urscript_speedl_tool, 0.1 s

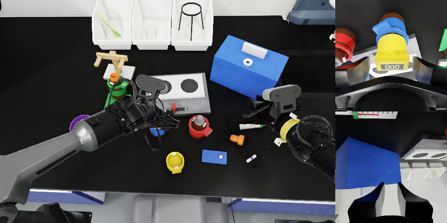R 226 560 340, -27 48 83, -96 -9 -26, 22. L -59 585 312, 18 87 47, -93 0 36, 72. Camera 697, -4 87 48, 100 4 0

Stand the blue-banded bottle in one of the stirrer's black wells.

speedl(in_tool([0.000, 0.000, 0.000, 0.00, 0.00, 0.00]), a=5) # right
rq_move(189) # right
speedl(in_tool([0.002, 0.009, -0.001, 0.00, 0.00, 0.00]), a=5) # left
rq_move(165) # left
